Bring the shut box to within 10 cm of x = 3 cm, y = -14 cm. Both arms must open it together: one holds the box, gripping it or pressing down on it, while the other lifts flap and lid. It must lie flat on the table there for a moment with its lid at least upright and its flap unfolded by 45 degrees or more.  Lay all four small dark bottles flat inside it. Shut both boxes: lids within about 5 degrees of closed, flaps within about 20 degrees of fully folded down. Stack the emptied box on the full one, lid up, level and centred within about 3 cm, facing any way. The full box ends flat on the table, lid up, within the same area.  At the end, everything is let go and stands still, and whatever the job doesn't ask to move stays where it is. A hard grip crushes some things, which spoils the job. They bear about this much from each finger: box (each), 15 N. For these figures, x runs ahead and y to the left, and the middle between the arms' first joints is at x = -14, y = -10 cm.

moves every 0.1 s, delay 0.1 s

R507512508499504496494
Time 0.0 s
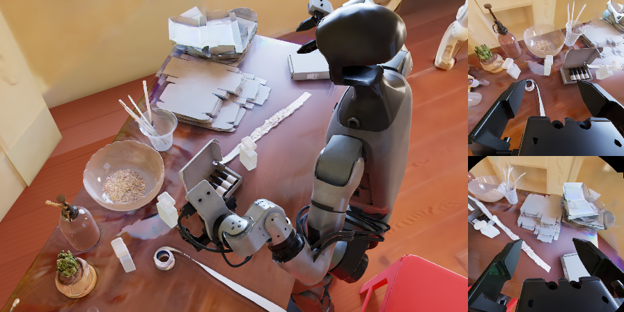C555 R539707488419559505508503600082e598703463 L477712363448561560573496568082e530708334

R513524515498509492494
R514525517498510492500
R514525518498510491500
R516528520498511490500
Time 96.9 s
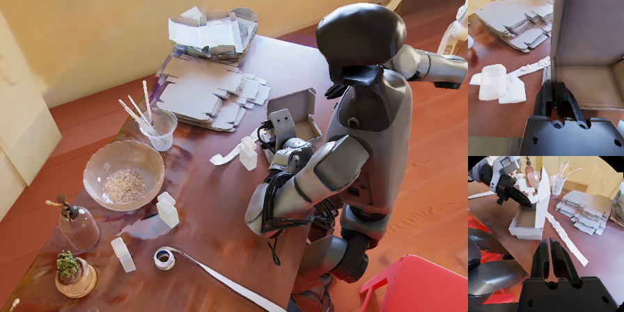C555 R558733462414540468465500594004e621692444 L522744435474563573594499534005e511713361

L498502501
L498500501
L498498502
L499497502
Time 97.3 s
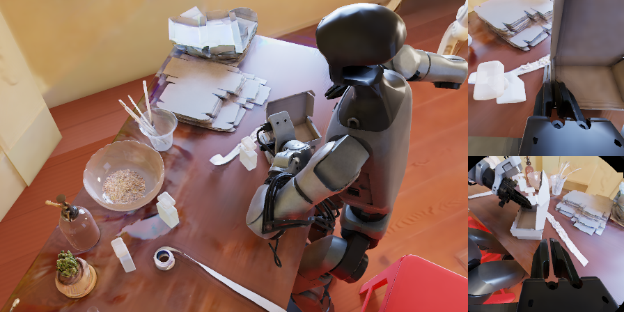C555 R558733462414540468465500594004e621692444 L521746435474563573594500534005e512713361

L499497501
L499497502
L499497502
L499497501
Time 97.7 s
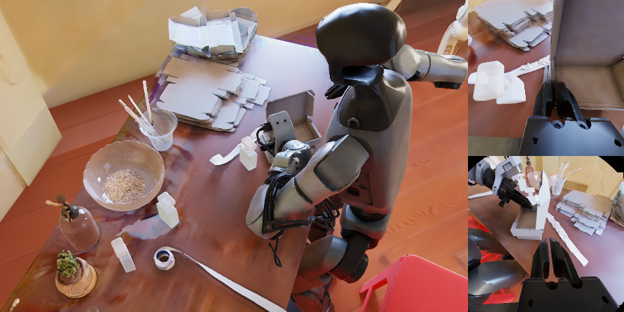C555 R558733462414540468465500594004e621692444 L521746435474563573594499534005e512713361

L500498501
hold
hold
hold
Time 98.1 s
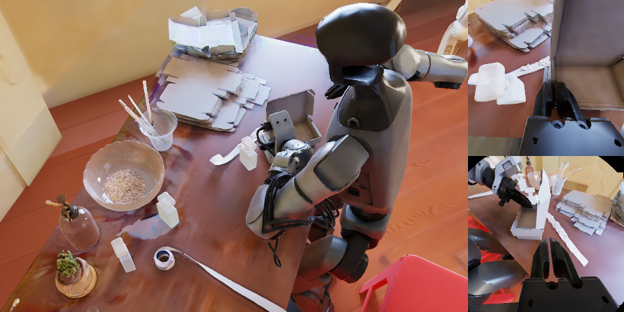C555 R558733462414540468465500594004e621692445 L521745435474563573594499534005e512713361

hold
R487493504499498501500 L499503501
R475487508499497501500 L499507501500501500500
R474486508499497502500 L499508501
R475490503498497502500 L500509500
R475494498498496502500 L500510499
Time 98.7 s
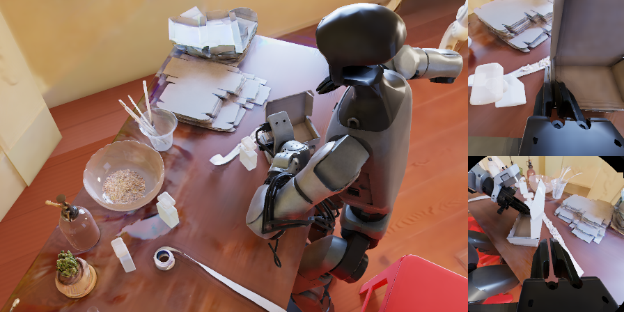C555 R552730464415539464461500592004e618692449 L521747435474562574594500534005e512713361

R472497492498494502500 L501507499
R473501487497494502500 L501504499
R473502485498494502500 L502503499
R473505484498493501500 L502503499
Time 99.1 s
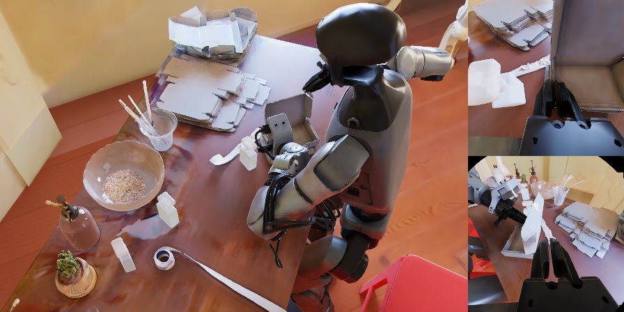C555 R542729463416535458456501590004e614695454 L520748435474562574594500534005e512713360

R485503482499495500500 L502503499
R498501480 L502503499
R507498475501499498500 L502503499
R507495471502499498500 L501502499
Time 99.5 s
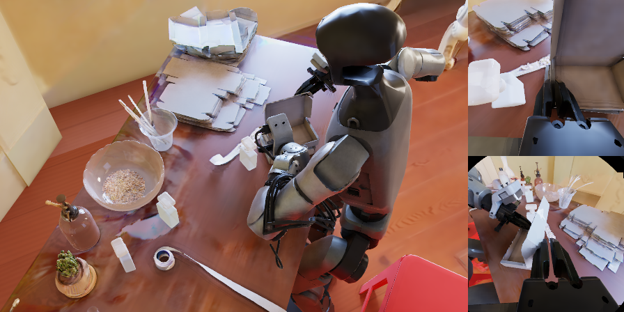C555 R538729457418535454452502588004e613696455 L520748436474562574594500534005e512713360

R507497470503499498500 L501502498499501500514
R506499471504499498500 L501502498499501500514
R504502478503499499500 L502496496500500500510
R503503481e505502489 L502491492
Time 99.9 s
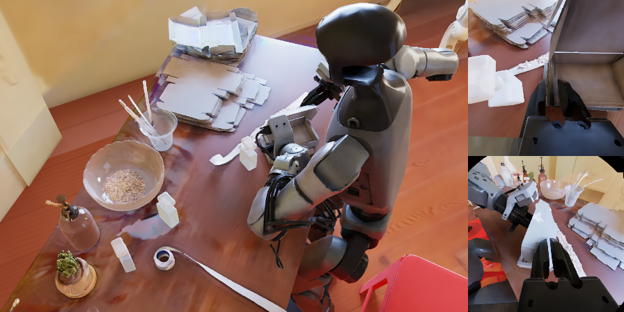C555 R541729448419539456453502588004e617693451 L521749435475563574594500533018e513713360

R503505485501499499500e504504489 L505485484
R504507485 L508480479
R504508486 L513481477503507500500
R503508487501499499500 L517484478505514500500
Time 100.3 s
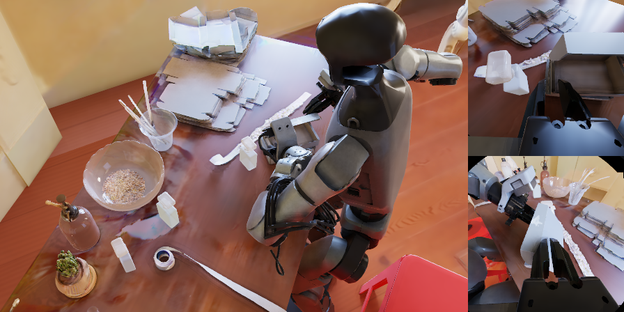C555 R542731444420541456453501588004e619693447 L523745429474563573594500533019e512711355

R503507487 L518487479506518500500
R503507487501499499500 L520486482508520500500
R502508488501500499500 L523490488507519500500
R502510488 L526495493507519500500
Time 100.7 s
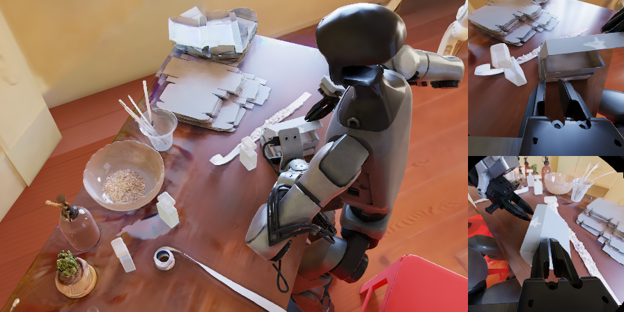C555 R543734441420543457453501588004e620694445 L528742421490560580599499514019e511704345

R503511487500500498500 L528498497507518500500
R503513487 L525502495506517501500
R503518488500500498500 L524505504505514501487
R503523488501500497500 L524507513504510500487
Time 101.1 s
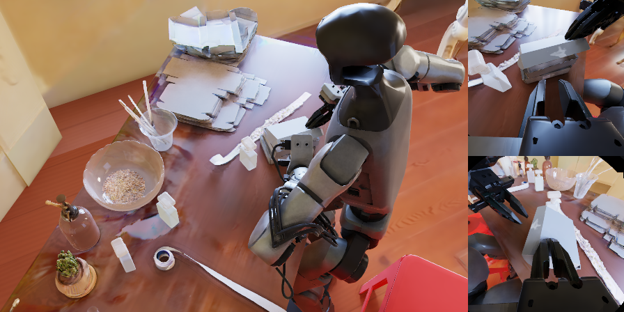C555 R544738438421544459454501589004e620695443 L537742420507554584600499493016e512702343

R502521490 L522509518502508500493
R502518492 L517511516501506502500
R501511494 L510508510500504502500
R501508494 L503511506
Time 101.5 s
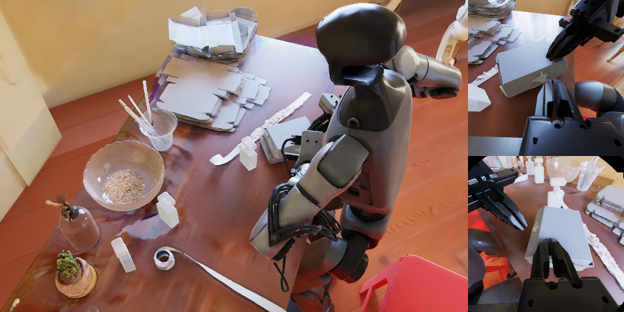C555 R544744437421547460455501589004e619698442 L545744426516550585598498483003e513708348

R500506494 L499512505
R501506495 L499509505
R502506495 L499506505
R503505496 L499506505
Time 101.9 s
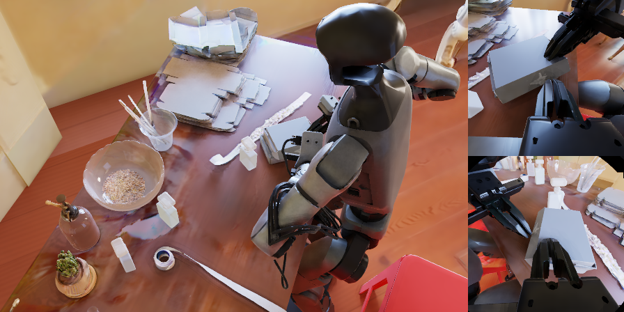C555 R544745436420545459454499589004e618699442 L545748427516551584598500482003e514711351

R503505496 L499505506
R503505496 L499503504
R503505496 L498501504
R503505496 L498500506
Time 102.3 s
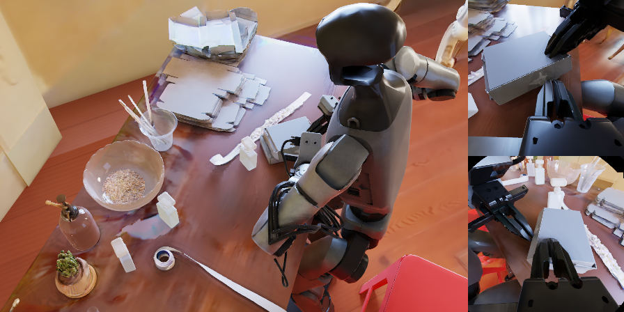C555 R544745436420545459454499589004e618699442 L545750429516552584598499482003e514712352

R502505496 L497499507
R502504496 L496499508
R502505497 L497499505
R502504497 L498499503
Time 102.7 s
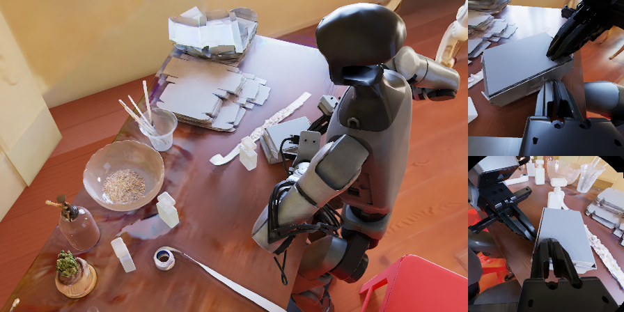C555 R544745436420545459454499589004e618699442 L544751430516551584598500481003e514712353

R503504497 L498499501
R503504497 L499498502
R503504497 L499498502
R503505496 L499498502
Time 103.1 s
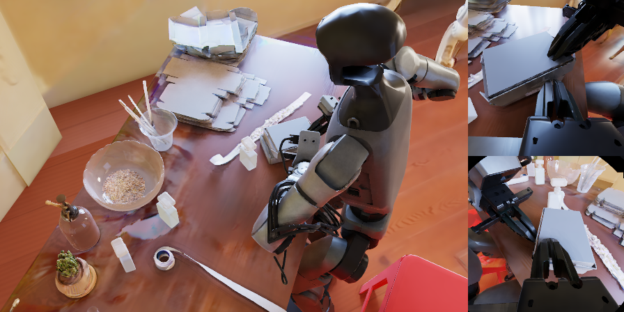C555 R544745436420545459454499589004e618699442 L544751431516551584598500481003e514713353

R503505496 L499498501
R503504496
R503504497
R503504497
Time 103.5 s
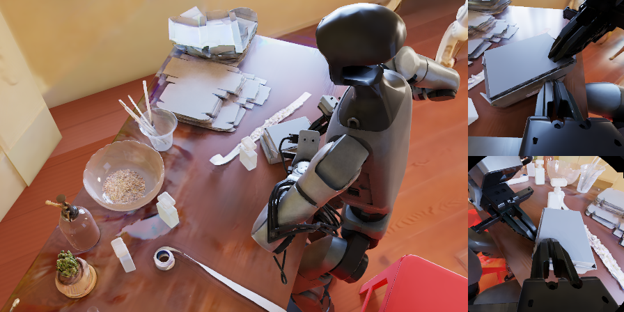C555 R544745436420545459454499589004e618699442 L544751431516551585598500482003e514712353

R503504497
R502498496499500497526 L500496491500500500526
R502492496499500497526 L500494482500500500526
R507484499499499498516 L496489472500500500516
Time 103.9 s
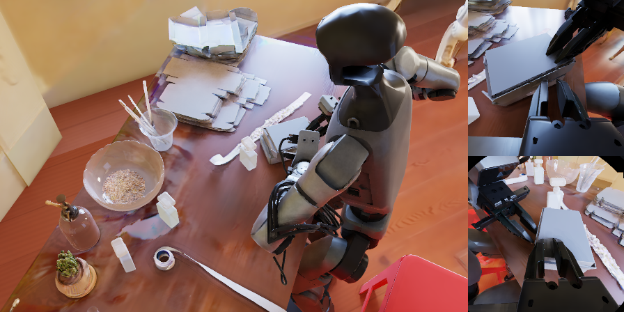C555 R544745436421546460455500589020e618698442 L543750429516551585598500482020e514711352

R510476505 L495485468
R513471515 L491481468
R514472520499500504500 L492480472
R512476521500500504500 L494483478
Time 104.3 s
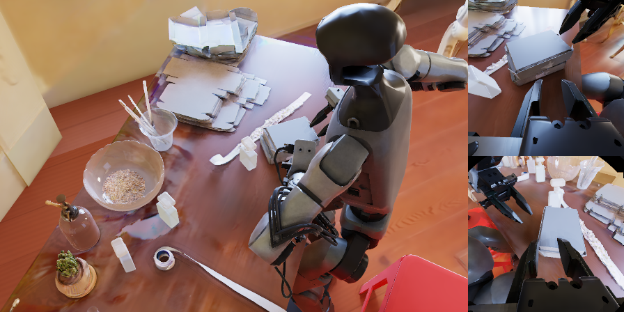C555 R549739439423549459454502589029e621692442 L539745419514552584599501483029e512702342

R511481520500501503500 L499489488
R509485517 L503496495
R508487515 L504500498
R506489512 L503502497
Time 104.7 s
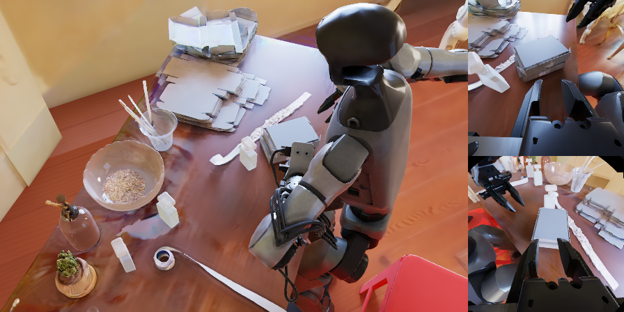C555 R554734445422548460455501589029e623686443 L537741415515550585598500482029e512696338

R505491510 L502503497
R504493508 L502503497
R503494506 L501503497
R503494506 L501502498
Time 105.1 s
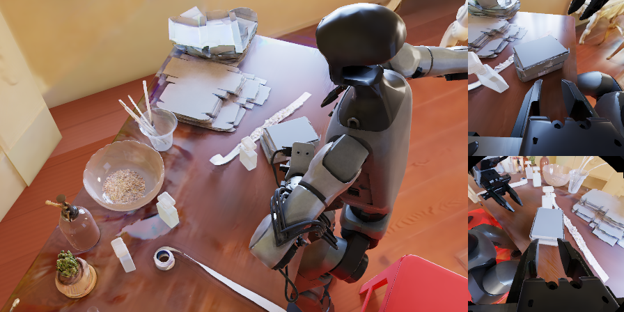C555 R556732449422548460455501589029e623684444 L538741415516550585598500482029e512696338

R503494506 L500502499
R503494506
R502495505
R501496503
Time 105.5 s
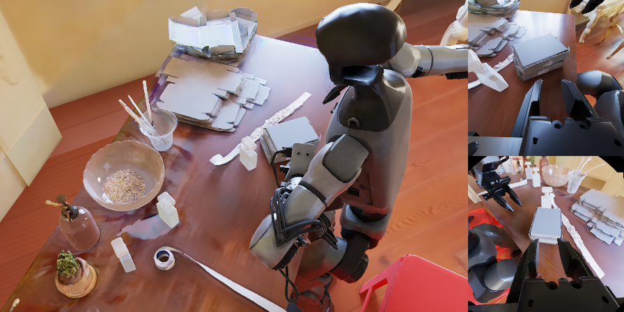C555 R557731450422548460455501589029e624684444 L538742414516551585598500482029e512696338

R500497502
R500497501
R500497501
R500497501
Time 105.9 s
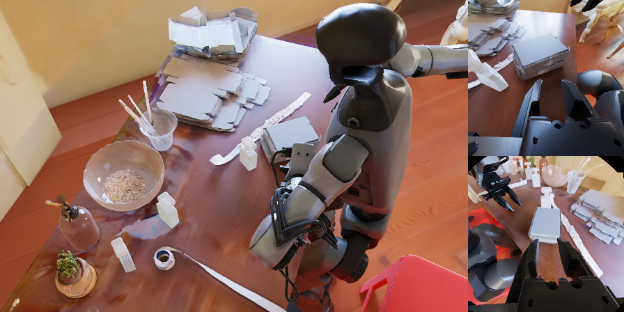C555 R558731451422548460455501589029e624683444 L538742414516551585598500482029e512696338

hold
hold
hold
hold
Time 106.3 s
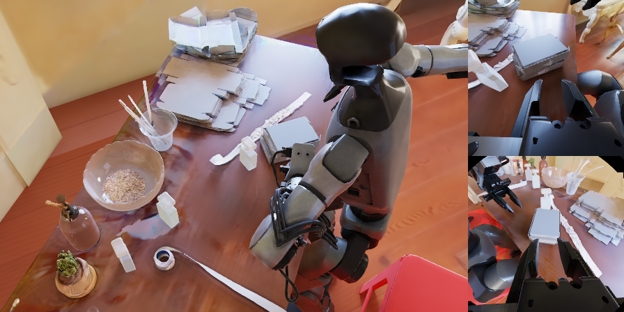C555 R558730451421547460455501589029e624683444 L538742414516551585598500482029e512696338

hold
hold
hold
hold
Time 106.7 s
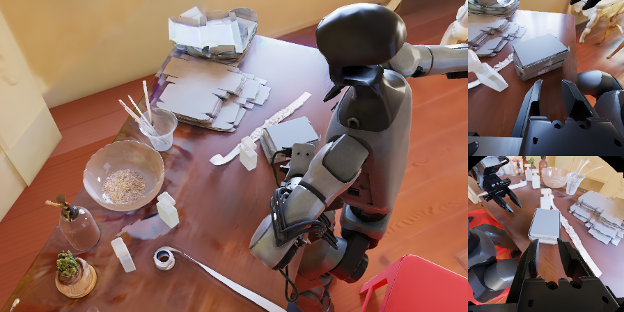C555 R558730451421547460455501589029e624683444 L538742414516551585598500482029e512696338

hold
hold
hold
hold
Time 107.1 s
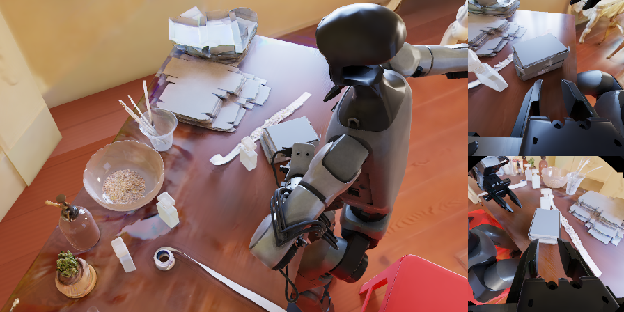C555 R558730451421547460455501589029e624683444 L538742414516551585598500482029e512696338

hold
hold
hold
hold
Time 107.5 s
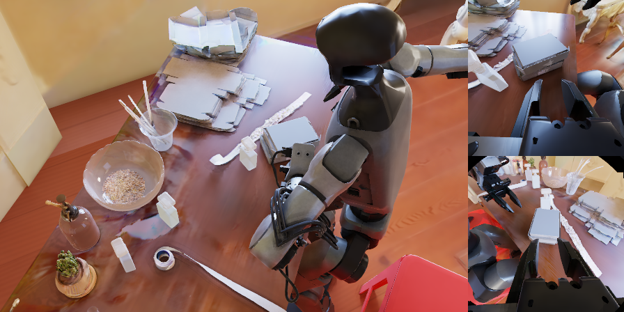C555 R558730451421547460455501589029e624683444 L538742414516551585598500482029e512696338

done
